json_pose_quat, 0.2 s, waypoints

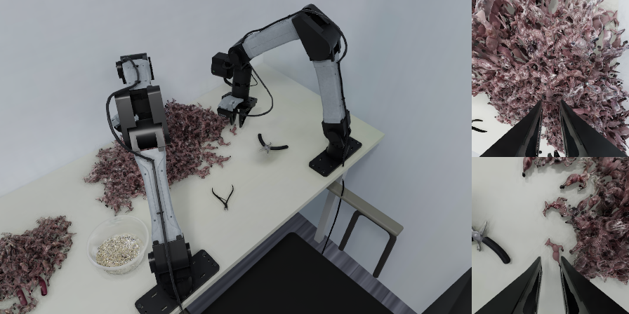R 303 -164 37, -13 26 -96, 94 35 -4, 29. L 407 97 70, -1 1 -100, 92 -39 -1, 28. Camera -336 447 787, 50 -48 -72, -69 -73 0
{"right": {"position": [0.303, -0.164, 0.037], "rotation": [0.131, -0.567, -0.810, -0.069], "gripper": 0.029}, "left": {"position": [0.407, 0.097, 0.070], "rotation": [0.006, -0.834, -0.552, 0.002], "gripper": 0.028}}

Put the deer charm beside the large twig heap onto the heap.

{"right": {"position": [0.311, -0.161, 0.030], "rotation": [0.121, -0.566, -0.812, -0.080], "gripper": 0.028}, "left": {"position": [0.406, 0.103, 0.092], "rotation": [0.001, -0.836, -0.549, 0.001]}}
